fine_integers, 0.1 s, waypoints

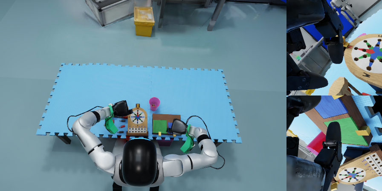R 243 -211 76, 32 -1 -95, 4 100 0, 32, tips 5 66 126, 2 107 119, -42 46 51. L 341 101 150, 46 -1 -89, 0 100 -1, 27, tips -5 -71 128, -6 -105 123, -46 -48 60. Camera -132 -2 1105, 52 -1 -85, 1 -100 2
24293,-21096,7623,635,28203,-35,3216,541,6555,12637,223,10691,11946,-4222,4604,5087,34059,10057,14967,2,26661,-176,2705,-511,-7102,12807,-619,-10501,12323,-4616,-4796,5998

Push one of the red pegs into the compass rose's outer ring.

23268,-20966,7663,474,28603,-159,3937,543,6564,12636,254,10568,11914,-4222,4605,5085,32946,13630,11055,201,26629,-59,2594,-490,-7224,12779,-595,-10411,12298,-4615,-4796,5996
